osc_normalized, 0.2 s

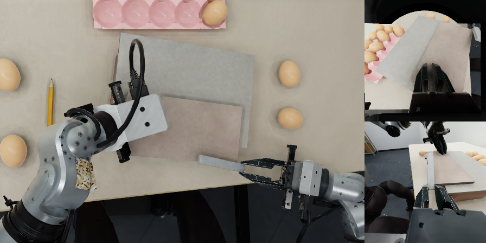R 230 -105 88, 17 92 -36, 98 -20 -5, 14. L 326 61 91, 27 -75 -61, -95 -32 -2, 11. Camera 305 200 699, 1 -30 -95, 0 -95 30

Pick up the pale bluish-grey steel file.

[0.118, 0.087, 0.047, -0.122, -0.002, 0.038, 1.00, -0.007, 0.021, 0.082, 0.014, 0.013, -0.057, 0.50]
